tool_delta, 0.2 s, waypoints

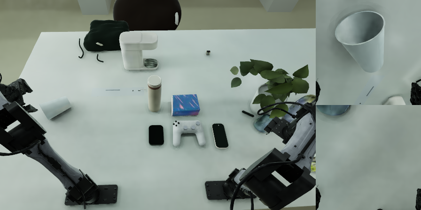R 484 668 283, 16 98 13, 68 -1 -74, 94. L -528 660 453, 17 92 35, -39 -27 88, 93. Camera 826, 1 83 55, 100 -2 0

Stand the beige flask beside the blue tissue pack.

R509498498502505498501 L510510529504494479501
